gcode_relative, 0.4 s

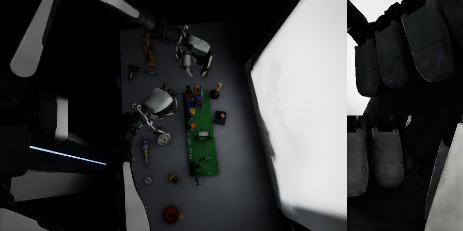R 365 137 99, 17 36 -92, -68 -63 -38, 47, tips 32 108 70, 35 36 77, 22 72 5, 35 72 -11, 50 70 -24. L 499 261 125, -2 -99 -15, 100 -2 0, 24, tips 37 -97 72, 37 -46 72, 19 -71 12, 34 -70 -2, 41 -78 -26. Camera 358 -130 866, 3 29 -96, 99 -11 0

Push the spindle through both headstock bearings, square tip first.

T1 G91 G1 X-28.3 Y-24.5 Z-18.4 A11.9 B16.6 C-17.2 S53.8
T2 G91 G1 X-0.4 Y-0.1 Z0.0 A0.0 B0.0 C0.0 S30.4
